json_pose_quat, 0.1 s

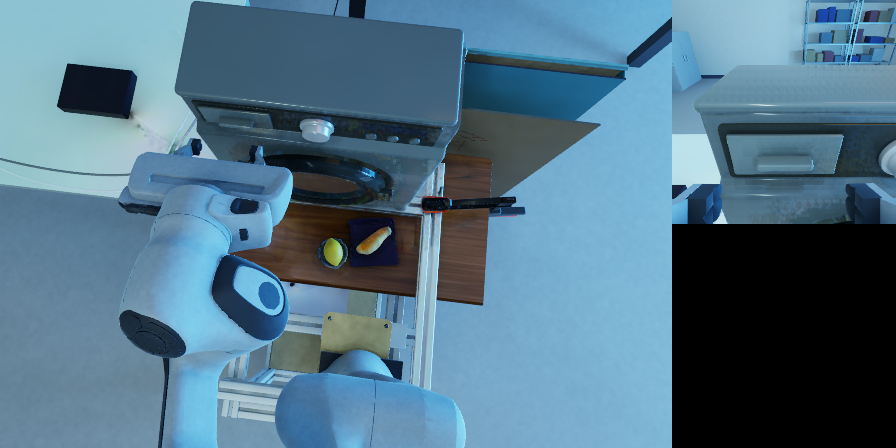R 337 241 461, 87 1 -50, 0 -100 -1, 71. Camera 138 61 1081, 18 3 -98, 12 -99 0
{"arm": {"position": [0.337, 0.241, 0.461], "rotation": [0.004, -0.866, -0.001, -0.501], "gripper": 0.071}}

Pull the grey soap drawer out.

{"arm": {"position": [0.338, 0.240, 0.459], "rotation": [0.002, -0.867, 0.000, -0.499], "gripper": 0.072}}
